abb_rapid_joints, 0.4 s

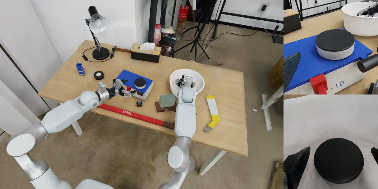R joints -124 -76 76 28 136 -38 4, 906 -249 45, 86 4 -51, 5 -100 0, 85. L joints 92 56 -67 -87 -135 11 10, 688 66 136, 77 -58 -26, -60 -80 0, 99. Camera 30 -184 952, 58 17 -79, 28 -96 0
T_ROB_R: MoveAbsJ [-123.8,-75.8,76.5,27.8,136.3,-37.7,4.1], vmax, fine, tool0;
T_ROB_R: g_MoveTo 85.5;
T_ROB_L: MoveAbsJ [91.5,55.8,-66.9,-86.9,-135.1,11.3,9.8], vmax, fine, tool0;
T_ROB_L: g_MoveTo 99.0;

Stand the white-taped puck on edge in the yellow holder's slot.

T_ROB_R: MoveAbsJ [-113.8,-68.2,77.2,44.4,137.5,-34.4,9.8], vmax, fine, tool0;
T_ROB_R: g_MoveTo 96.4;
T_ROB_L: MoveAbsJ [94.8,58.3,-67.7,-84.2,-135.6,9.9,9.7], vmax, fine, tool0;
